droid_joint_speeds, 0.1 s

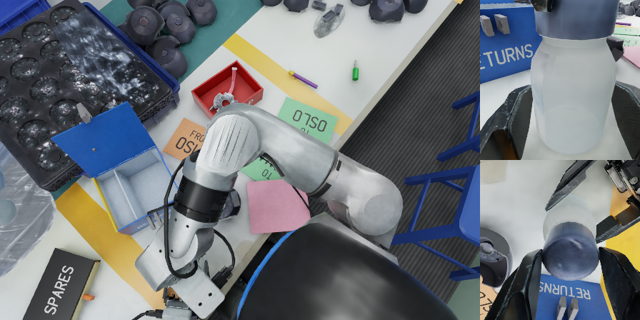R joints -118 -13 95 -9 27 21 61, 178 72 103, -1 0 -100, 22 98 0, 42. L joints -16 65 -84 12 -38 -68 -4, 177 78 38, 50 -87 -2, -87 -50 0, 55. Camera 102 10 690, 18 -25 -95, -82 -57 0

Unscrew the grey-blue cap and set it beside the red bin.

[0.09, 0.10, 0.02, 0.65, -0.97, -2.25, 0.07, 0.64, 0.06, -0.09, 0.05, 0.09, 0.02, -0.13, 0.05, 0.52]
